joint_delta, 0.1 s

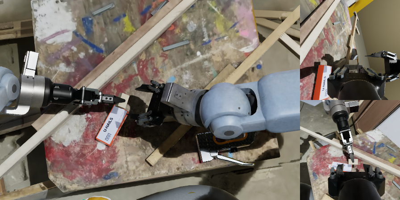R joints 13 30 -71 132 84 -32 30, 381 -26 157, 44 49 -75, 78 -62 6, 62. L joints -22 -53 93 -73 -110 40 53, 407 3 119, -32 -86 -40, -31 -31 90, 24. Camera 115 28 1211, 24 -9 -97, -34 -94 0

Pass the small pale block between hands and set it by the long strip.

R513502485499504508502499 L497499507498494498497476
